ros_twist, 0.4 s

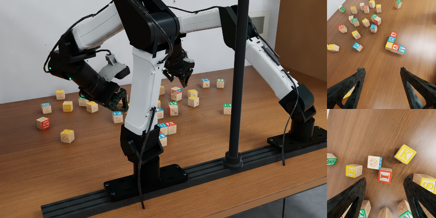R 506 -107 73, 29 -28 -92, -89 -44 -15, 61. L 246 233 137, 28 -62 -73, -92 -38 -4, 74. Camera -704 541 548, 83 -40 -39, -44 -90 0

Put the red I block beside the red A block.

right_twist: {linear: {x: 0.001, y: 0.000, z: 0.000}, angular: {x: 0.00, y: 0.00, z: 0.00}}
right_gripper: {position: 0.060}
left_twist: {linear: {x: 0.000, y: -0.001, z: 0.000}, angular: {x: 0.00, y: 0.02, z: 0.00}}
left_gripper: {position: 0.075}
